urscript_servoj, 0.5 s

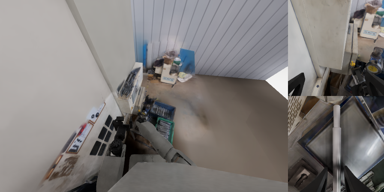R joints -9 1 41 65 -38 -48 -41, 479 74 65, 33 -5 -94, 25 -96 14, 25. L joints -39 3 -3 -131 2 22 -4, 398 204 396, 94 0 -34, 0 -100 1, 89. Torso joints -118. Base. Camera 158 60 995, 60 0 -80, 0 -100 1
servoj([-0.1513, 0.0240, 0.7205, 1.1278, -0.6595, -0.8375, -0.7221]) # right
rq_move(184) # right
servoj([-0.6731, 0.0464, -0.0487, -2.2856, 0.0406, 0.3824, -0.0732]) # left
rq_move(2) # left
set_torso([-0.118])
set_base([0.000, 0.000, 0.0000])

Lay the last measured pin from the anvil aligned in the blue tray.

servoj([-0.1503, 0.0225, 0.7208, 1.1304, -0.6595, -0.8383, -0.7173]) # right
rq_move(255) # right
set_base([0.000, 0.000, -0.0002])
